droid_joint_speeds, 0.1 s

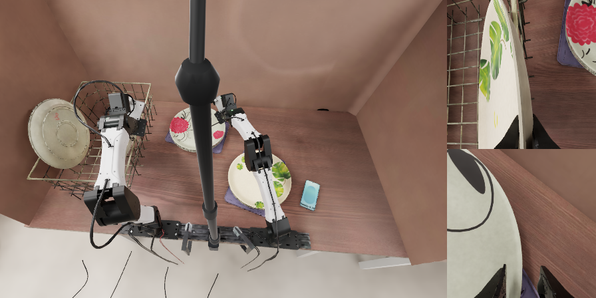R joints 23 152 135 -28 -2 -18, 622 23 78, 64 30 -70, 58 -79 20, 20. L joints 14 78 80 -55 -1 21, 343 351 274, 58 19 -79, -1 -97 -23, 6. Camera -180 -30 964, 54 2 -84, 8 -100 2

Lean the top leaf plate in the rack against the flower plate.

[0.00, 0.00, 0.00, 0.00, 0.00, 0.00, 0.80, 0.28, 0.12, 0.27, -0.14, 0.24, 0.19, 1.00]
